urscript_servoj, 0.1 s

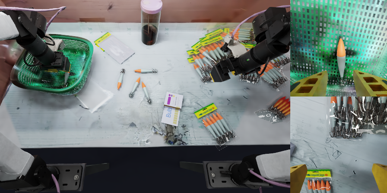R joints -5 99 73 -57 -11 -23, 337 -308 104, 14 19 -97, 33 -93 -13, 94. L joints 5 117 86 -54 -1 3, 401 349 59, 10 3 -99, 3 -100 -3, 37. Camera 53 0 550, 41 -1 -91, -2 -100 0
servoj([-0.0911, 1.7291, 1.2666, -0.9891, -0.1962, -0.4067]) # right
rq_move(1) # right
servoj([0.0875, 2.0384, 1.5088, -0.9449, -0.0221, 0.0596]) # left
rq_move(156) # left

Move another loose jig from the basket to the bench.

servoj([-0.1033, 1.5837, 1.1198, -1.0119, -0.2239, -0.4434]) # right
rq_move(0) # right
servoj([0.0949, 2.0494, 1.4875, -0.8822, 0.0014, 0.0828]) # left
rq_move(153) # left
